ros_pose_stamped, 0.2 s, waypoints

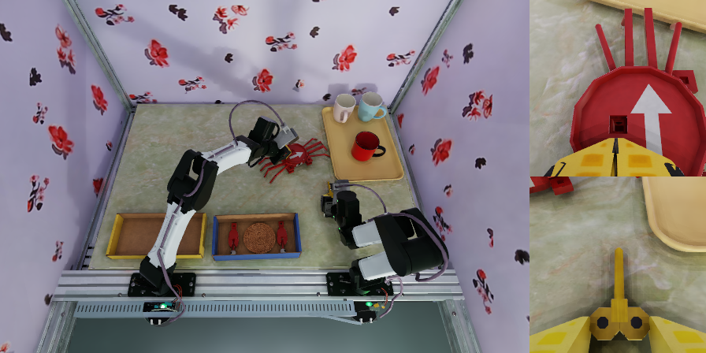R 295 -253 15, 82 5 -57, 6 -100 0, 37. L 470 -98 54, 35 -68 -64, -89 -45 -1, 0. Camera -174 2 949, 51 -1 -86, -1 -100 1
right_pose: {position: {x: 0.2953, y: -0.2535, z: 0.0149}, orientation: {x: -0.885, y: -0.028, z: -0.464, w: 0.016}}
right_gripper: {position: 0.0366}
left_pose: {position: {x: 0.4697, y: -0.0980, z: 0.0545}, orientation: {x: 0.769, y: -0.478, z: 0.363, w: 0.219}}
left_gripper: {position: 0.0000}

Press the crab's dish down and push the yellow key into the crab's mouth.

right_pose: {position: {x: 0.2953, y: -0.2535, z: 0.0249}, orientation: {x: -0.892, y: -0.029, z: -0.451, w: 0.010}}
right_gripper: {position: 0.0270}
left_pose: {position: {x: 0.4674, y: -0.0948, z: 0.0474}, orientation: {x: 0.776, y: -0.475, z: 0.355, w: 0.215}}
